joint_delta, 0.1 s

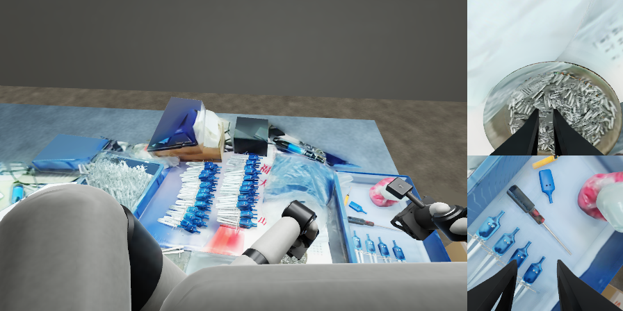R joints -11 87 -47 -111 45 19 0, 378 -383 151, 42 6 -90, 53 -83 19, 38. L joints 9 -9 -43 -77 -13 75 -1, 353 -87 20, 7 -7 -100, -69 -72 0, 13. Torso joints 680. Base. Camera 63 58 763, 69 3 -73, 0 -100 -4

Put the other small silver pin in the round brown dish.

R500500500500500500500501 L503501500483500507500501 B500500500
